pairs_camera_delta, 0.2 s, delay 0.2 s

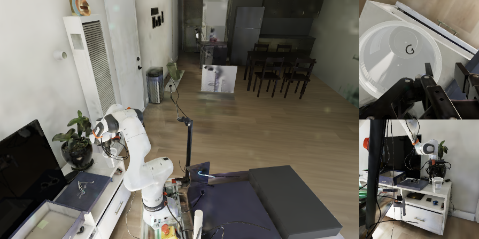R -574 291 1605, 1 86 50, 33 48 -82, 33. Camera 1743, 0 -85 -52

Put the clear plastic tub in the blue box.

position x=+0 y=+6 z=+8 rotation rx=+1.1 ry=-0.1 rz=+0.2 grip=-11
